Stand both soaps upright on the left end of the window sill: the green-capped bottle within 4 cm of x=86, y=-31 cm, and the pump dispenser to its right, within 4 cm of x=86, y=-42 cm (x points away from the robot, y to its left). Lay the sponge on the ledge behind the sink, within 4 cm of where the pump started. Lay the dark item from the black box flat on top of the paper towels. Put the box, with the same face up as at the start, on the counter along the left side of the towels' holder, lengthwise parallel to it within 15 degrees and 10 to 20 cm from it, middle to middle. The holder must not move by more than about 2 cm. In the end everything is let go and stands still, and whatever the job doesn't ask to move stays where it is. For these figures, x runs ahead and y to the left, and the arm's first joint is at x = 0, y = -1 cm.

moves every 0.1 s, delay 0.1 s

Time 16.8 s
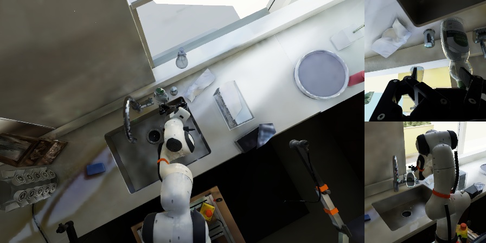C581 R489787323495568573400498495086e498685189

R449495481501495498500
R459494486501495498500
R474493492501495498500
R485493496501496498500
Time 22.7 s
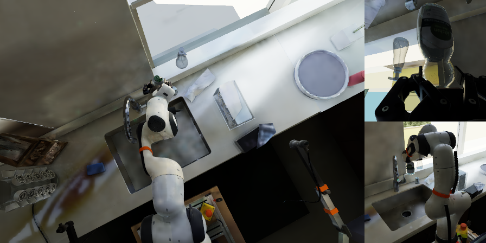C581 R475759344493568573400500490065e499686190

R501502496
R501503497
R500503499
hold
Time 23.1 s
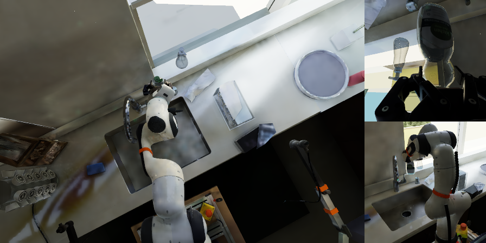C581 R476759343493569572401500490065e499685190

hold
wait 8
R505498508501497500490
R511497515501493500490
R519496524501489500490
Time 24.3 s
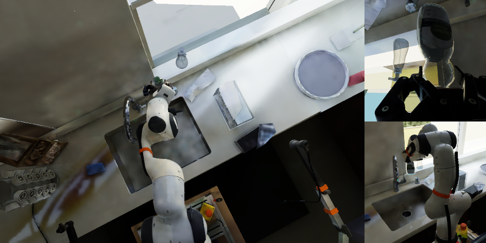C581 R476759343491569572401499488065e501686190

R526496532502486500490
R529499545501484501490
R529502555501481501490
R517504566501483502490
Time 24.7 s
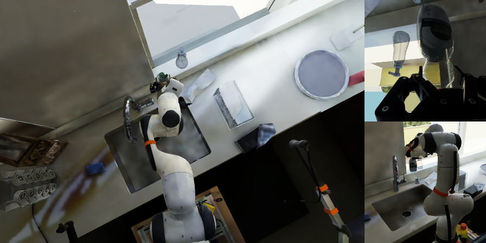C581 R484757350481569570404501473065e509689196

R506506574501486503490
R491512573501491504490
R480517570501495504490
R481524554501497503490
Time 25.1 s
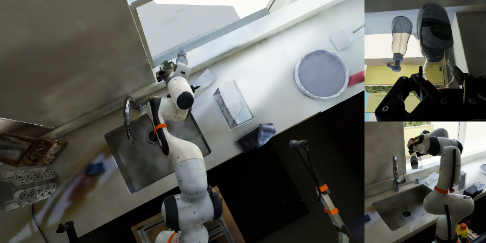C581 R484757366471568568408499462065e515700207

R487529540
R497528527
R504524518
R508516513
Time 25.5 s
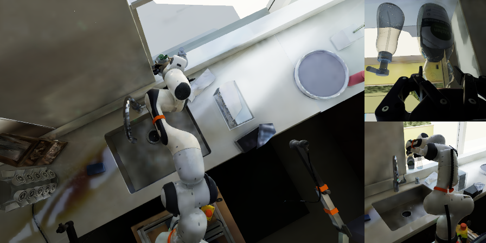C581 R479763373468567567408497460065e513710215

R507511510
R506508508
R505509507
R505510506
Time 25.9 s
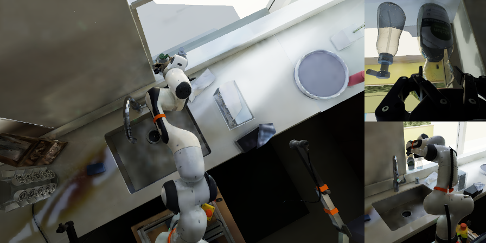C581 R480763374468566568408497460065e513712216

R505511506
R505510505
R503507504
R501503502
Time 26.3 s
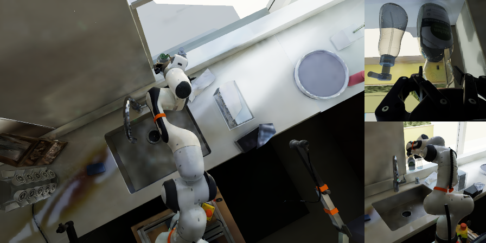C581 R481766375470567568408499460065e513713217

hold
hold
hold
hold
